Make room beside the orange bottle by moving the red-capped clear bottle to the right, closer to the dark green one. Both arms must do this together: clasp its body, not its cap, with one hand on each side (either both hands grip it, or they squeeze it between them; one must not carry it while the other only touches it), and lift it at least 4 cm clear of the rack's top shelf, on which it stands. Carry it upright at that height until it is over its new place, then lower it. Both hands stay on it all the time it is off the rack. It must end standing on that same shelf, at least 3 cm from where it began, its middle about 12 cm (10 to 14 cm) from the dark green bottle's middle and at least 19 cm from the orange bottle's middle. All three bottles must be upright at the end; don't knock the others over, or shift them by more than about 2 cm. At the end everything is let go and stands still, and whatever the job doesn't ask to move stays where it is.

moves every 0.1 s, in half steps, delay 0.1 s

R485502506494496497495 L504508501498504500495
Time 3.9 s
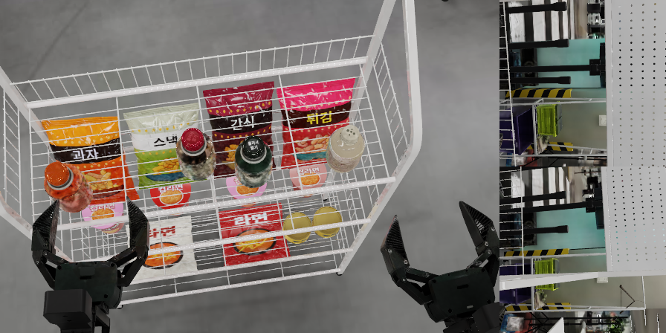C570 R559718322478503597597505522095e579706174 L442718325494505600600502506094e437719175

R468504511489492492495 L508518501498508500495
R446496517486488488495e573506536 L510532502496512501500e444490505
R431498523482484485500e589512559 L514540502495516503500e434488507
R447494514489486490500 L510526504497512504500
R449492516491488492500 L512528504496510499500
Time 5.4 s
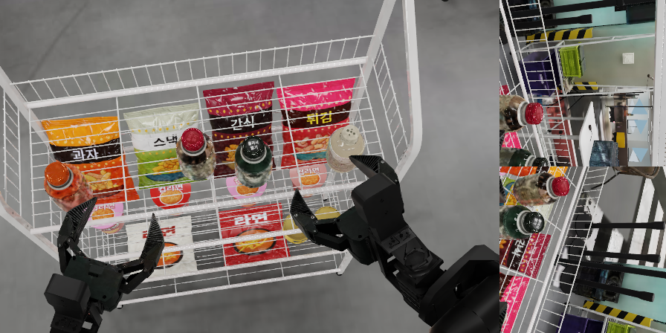C570 R520725334458554573584492554089e587720234 L453740328529515595595503470090e421717182

R441502523486486488500e492470622 L513532508496512501500
R451506528486488486500 L515532509496512501500
R446516530482486485500 L518534511494516501500
R453514527484488487500 L513530510496514501500
R451516526484488485500 L512530512496514501500
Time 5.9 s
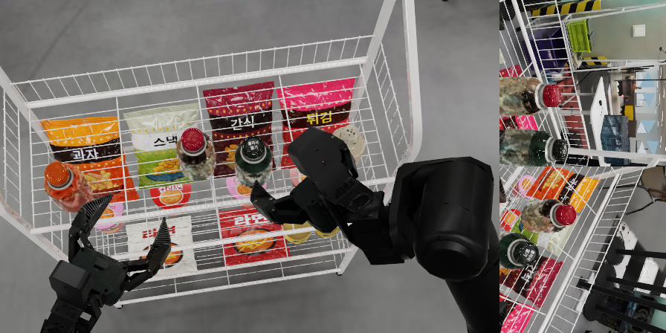C570 R506727339456567560576492565089e583712260 L456747330539518590591503460090e418718187

R441524525480484485500e474432595 L518536513494516501500
R450518522484488487500 L512528512496512501500
R454522521484488485500 L514528512498512502500
R444528517480484485500e456428572 L518532515496516501500
R454522521484488485500e465426563 L513528516496514501500
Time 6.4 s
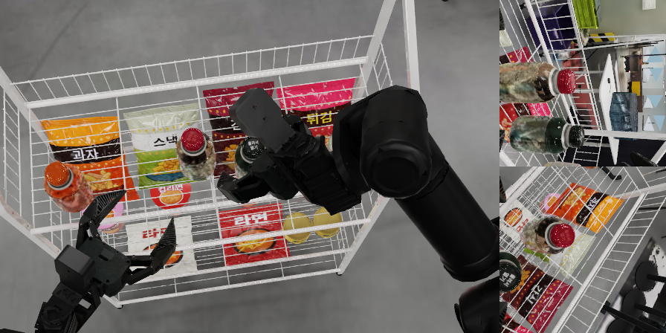C570 R490733344458582540565495576089e575697280 L461755333552522583585502447090e417719196

R466522523488490486500 L510522514496510501500
R469524513487490490500 L510522512496510499500
R473520514489492490500 L511518510498508500500
R480516513491494492500e481446529 L507514509498506500500
R484510510495496495500e492450523 L509510506
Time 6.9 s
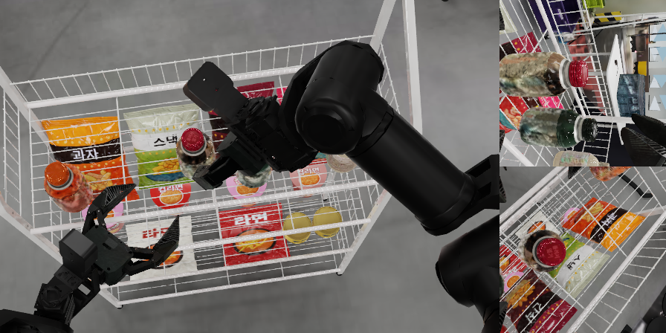C570 R481738347462588528558499581089e566684291 L463760335558525578580500440090e416720202

R496512510497498493500 L505506507500504500500
R495514505495498495500 L507506505500504500500
R491512505497496495500 L505508507498504502500
R493510507497496495500e491460515 L507506505
R489510504497496495500e489456514 L505506505500504500500
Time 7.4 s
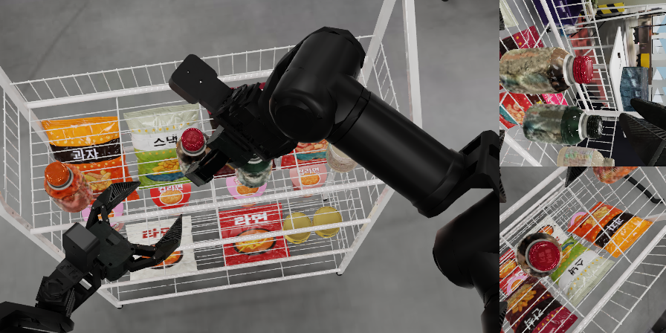C570 R480740348464590524556500583089e564677294 L464761336560525576578500438090e417720205

R500508510 L506506503
R500506502 L502504502
hold
hold
hold
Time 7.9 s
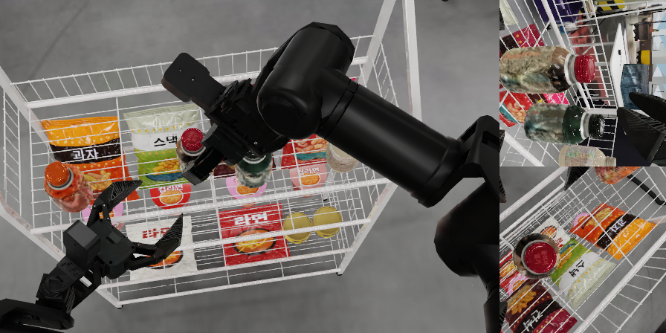C570 R479741349466591523555499584089e562672295 L465762337561525575578500437090e417720207

R495522507500490502500 L509512520
R489544514501480504500 L514522537
R495564519504474503500 L522530548498502500500
R495568517501472504500 L522532550
R500554512502478502500 L518524539
R500544510502488500500 L515520531
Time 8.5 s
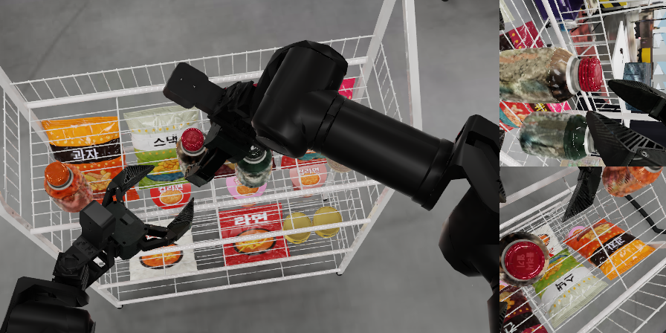C570 R475753352457589516538501593089e562671296 L469768346562525574577500436090e423721218

R493538507502492500500 L514518527
R495538505500492500500 L516514525
R497532504500494500500 L511514520
R499524506 L510510516
R498520502 L508508512e495492519
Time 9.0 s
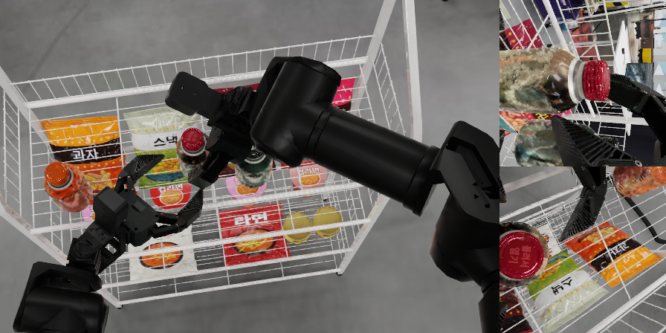C570 R474761354455588514531501595089e559674295 L473772353562526574577500436090e427721226

R498516502 L508506512e493492519
R500516502 L507508509
R498516502 L507506509
R498518502 L508506512
R500512500 L505504507
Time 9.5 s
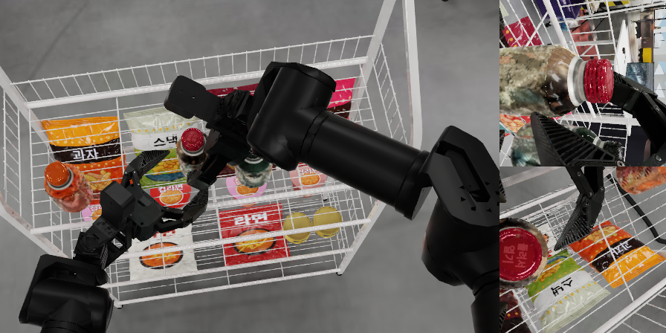C570 R473765355455588514531501595089e557675294 L475773356562526574577500436090e428720229

R502506500
hold
hold
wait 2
R500502498500498500463 L500500500500500500463
R500502498500498500463 L500500500500500500463
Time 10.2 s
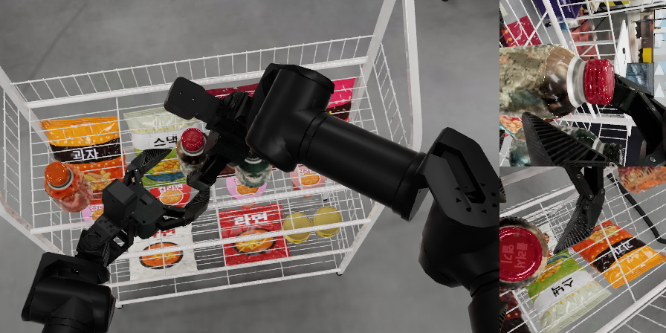C570 R473765355455588514530500595088e556675294 L475773356562526574577500436088e428720230

R502500500500500500467 L500500500500500500467
R502500500500500500482 L500500500500500500483
R500500498500500500490 L498500502500500500490
R500500498500500500490 L498500502500500500490
R500500498500500500490 L498500502500500500490
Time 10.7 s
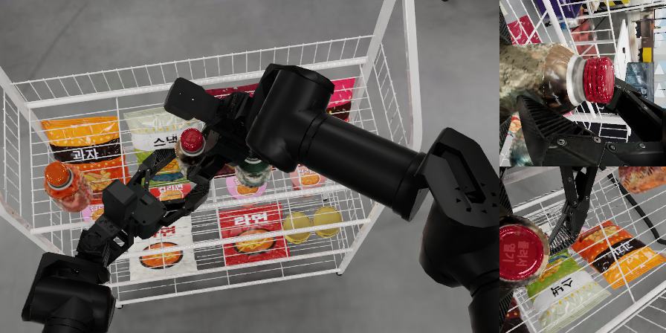C570 R473766355455588514530500595063e556675294 L475773356562526574577500436063e428720230

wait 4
R500492498 L500492500
R500484498 L498484500
R498462500 L496462501
R498446500 L496444501
R496438501 L495436503
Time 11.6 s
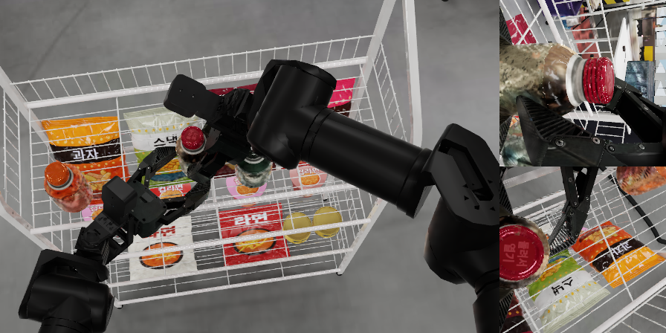C570 R473761355456589514530500595063e558674295 L476769355562526573576499435063e426720229

R496442499 L496440501
R496458499 L496456501e475494490
R496472499 L496470501e481494495
R500486500 L498486502
R500494500 L500492502
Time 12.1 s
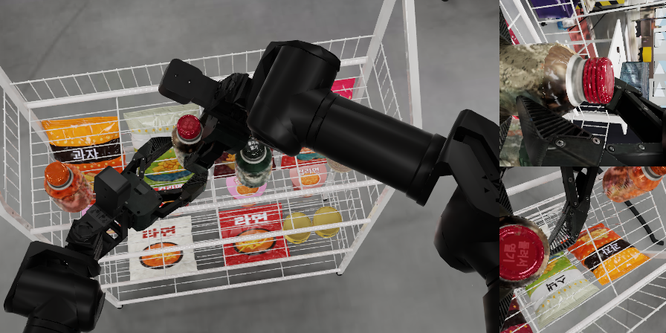C570 R473751355456589514530500595063e559669296 L475759355562526574577499436063e421719226

L498496502
L498496502
L498496502
L498496502
L498496502
L498496502
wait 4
R506500523 L504498525
R511500546 L510500548
R516500565 L516500565
R517502570 L515500571
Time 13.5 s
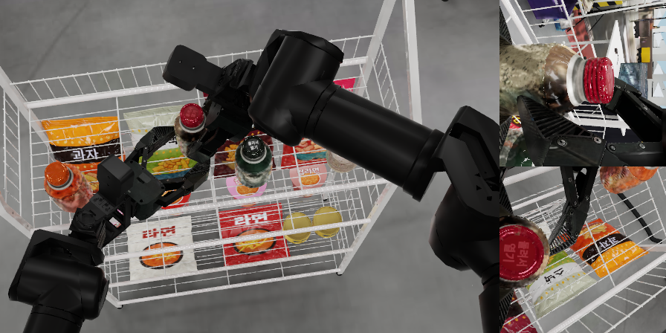C570 R475751362455588514530500596063e556667296 L477758363562526574577500436063e424718232

R511502544 L509500544
R505516517 L505514519
R503530507 L503530509
R504544503 L503544505e510490524
R502546500 L500546500e508488524
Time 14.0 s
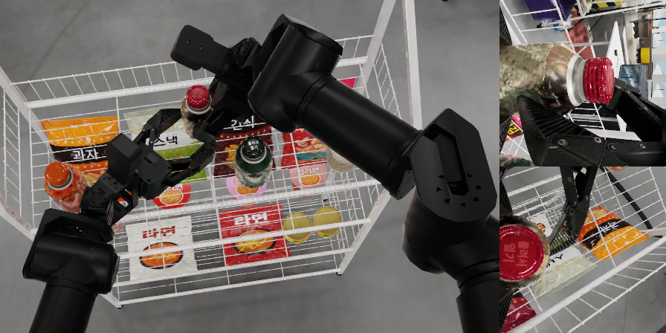C570 R476754369455588514530500595064e549668295 L478761370562525574577500436063e429716241

R500542498 L500542500
R502534498 L502534500
R502526498 L500526500
R500522498 L498522500
R500520498 L500520500
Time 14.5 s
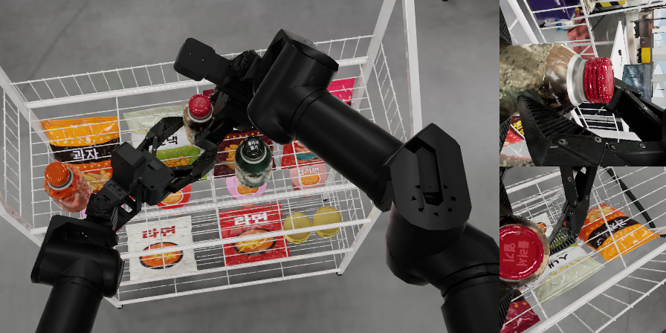C570 R476762369455588514530500595063e544672293 L478770370562525574577500436063e433713246

R500518498 L500518500
R500516498 L500516500
R500514500 L500514500
R500514498 L500514500e505488517
R500510498 L500510500e500490512
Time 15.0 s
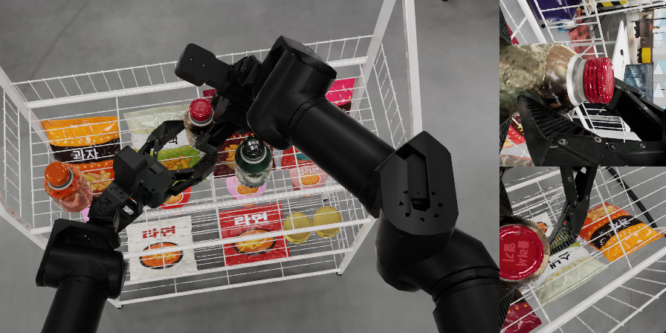C570 R476766369455588514530500595063e542674292 L479773369562525574577499436063e436712250

R498504500 L498506502
R498504498 L498504500
R498504498 L498504500
R498504498 L498504500
R498504498 L498504500
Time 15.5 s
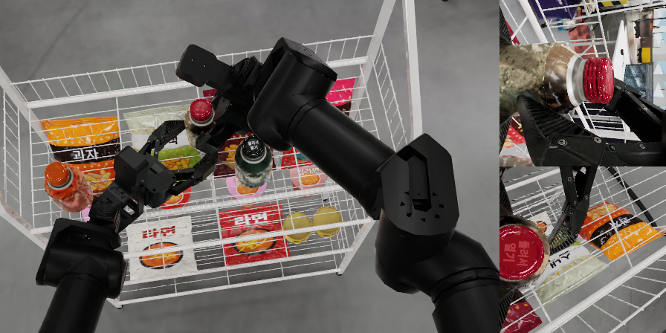C570 R476766369455588515531500595064e542674292 L479773370562525574577500436063e436711251

R498504498 L498504500
R498504498 L498504500
R499504496500498498520 L498504498498500502520
R499504496500498498520 L498504498498500502520
R498504498500498500516 L500504498500500500517
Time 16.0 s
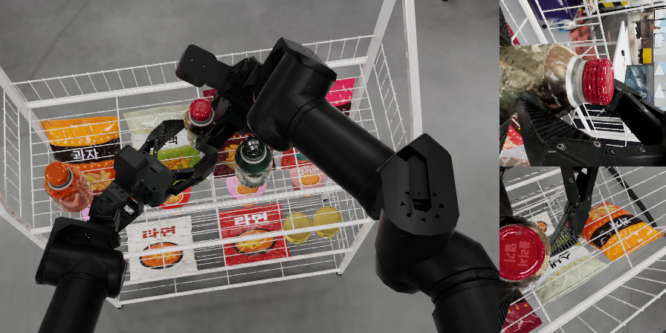C570 R476766369455588514530500595070e542674292 L478773370561526575577500436070e436711251

R500502502500500500507 L507508493498502500508
L507508493
L505504495
R502502502 L505508493
R502502502 L505508493
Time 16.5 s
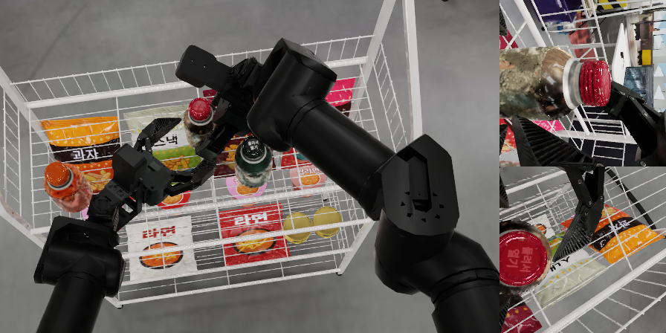C570 R476766368455588514531501595082e543674292 L477773371561526575577501437082e435711250

R504488501 L499504484
R506474501 L492502476
R508450501 L484496461
R509434495 L485486453
R513426494 L483478446
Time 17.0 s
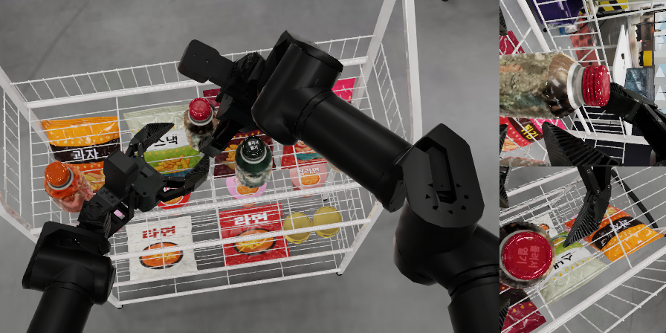C570 R478760368456589514531501595082e549672294 L473771367561526575578501437082e428713243

R513426492 L486472447
R512440492 L493476456
R518432489 L493470454
R529422483 L491460446
R537412484 L491450442
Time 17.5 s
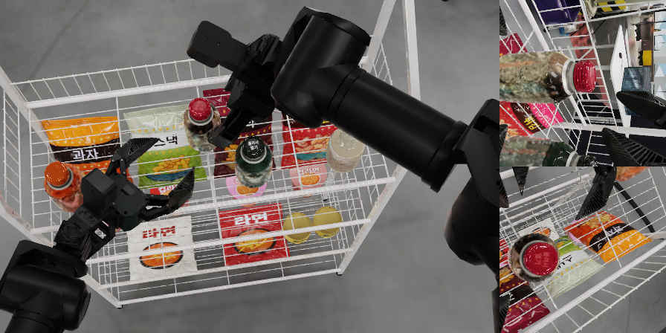C570 R484744365456589513531501595082e563664297 L468763356561526575578501437082e414714229

R538416480 L501446443
R532434481 L508452453
R525448486e539490494 L510464463
R512474490e519502497 L512486478
R500490498 L508500489
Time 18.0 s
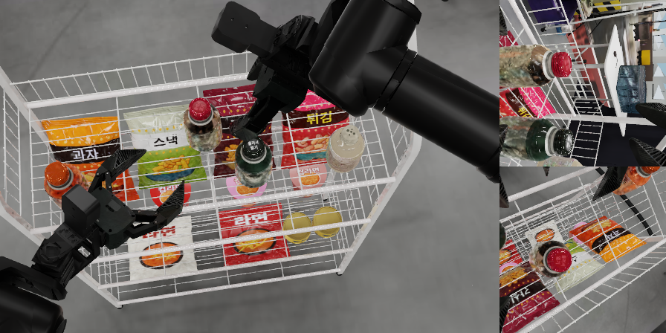C570 R492727360455588514531501595082e576658297 L466751346561526575577501437082e403711218

L505510493
L505508493
L505508493
L505508493
L503510492
L503510492
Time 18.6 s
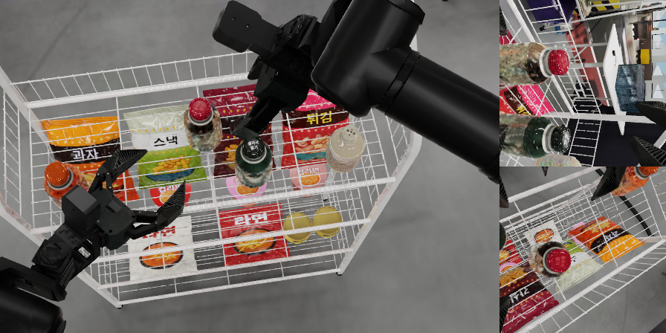C570 R492727360455588514530500595082e576658297 L466751346561526575577501436082e403710218

L503508494
L503506496
L503506496
L503506496
L503504496
L503504496
L503504496
L503504496
L503504496
L502504498
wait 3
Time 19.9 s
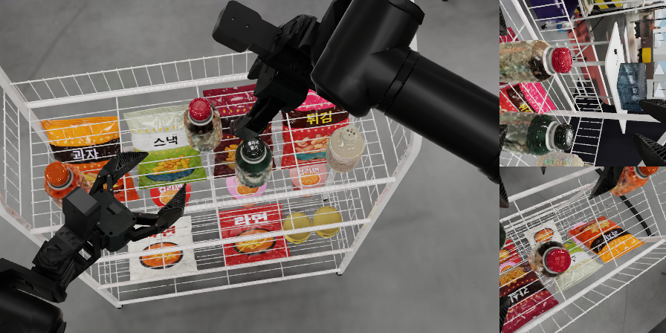C570 R492727360455588514530500595082e576658297 L467751345562526574577500436082e403710218

hold
hold
hold
hold
hold
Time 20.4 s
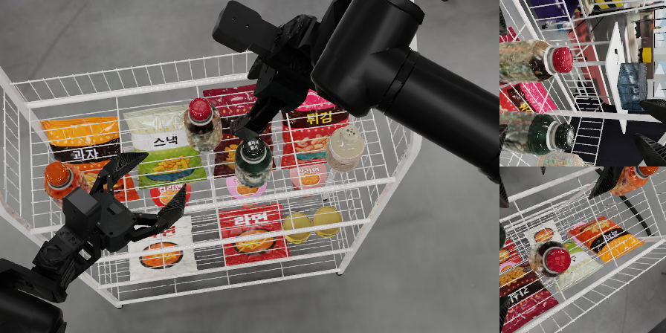C570 R492727360455588514530500595082e576658297 L467752345562526574577500436082e403710218

hold
hold
hold
hold
hold
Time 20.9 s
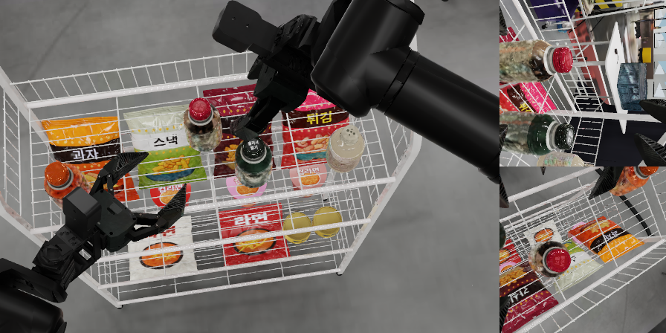C570 R492727360455588514530500595082e576658297 L467752345562526574577500436082e403710218

done
